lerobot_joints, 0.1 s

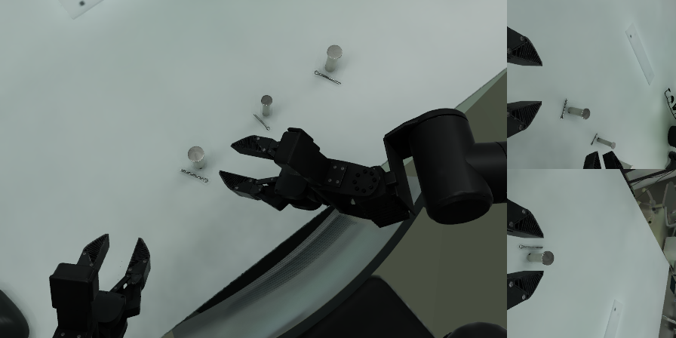R joints -9 -52 41 -130 -58 32 -31, 429 -84 144, 71 41 -57, 50 -87 1, 41. L joints -14 64 -35 -130 59 41 7, 420 125 160, 55 -54 -64, -70 -71 0, 45. Camera 223 40 1002, 20 -15 -97, -61 -79 0
{"right_j1.pos": -8.8, "right_j2.pos": -52.5, "right_j3.pos": 41.3, "right_j4.pos": -130.3, "right_j5.pos": -57.6, "right_j6.pos": 32.4, "right_j7.pos": -31.2, "right_grip.pos": 38, "left_j1.pos": -14.4, "left_j2.pos": 63.5, "left_j3.pos": -35.0, "left_j4.pos": -130.2, "left_j5.pos": 59.0, "left_j6.pos": 41.0, "left_j7.pos": 6.7, "left_grip.pos": 42}

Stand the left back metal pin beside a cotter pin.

{"done": true}
